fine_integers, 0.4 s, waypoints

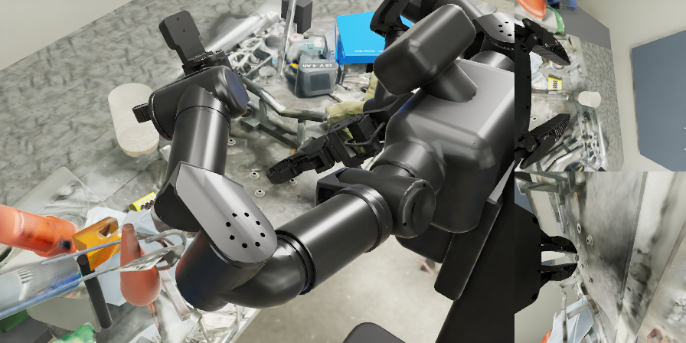R 370 -14 47, 68 48 -56, -41 88 25, 23. L 474 217 360, 80 -14 -59, -17 -99 0, 105. Camera -197 774 1005, 44 -56 -70, -78 -62 0
36980,-1367,4743,-3356,21913,5225,2348,47368,21667,35957,27197,-2233,13908,10520

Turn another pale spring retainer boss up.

36709,-1383,4541,6011,22659,9599,1178,47368,21667,35957,27197,-2233,13908,10520
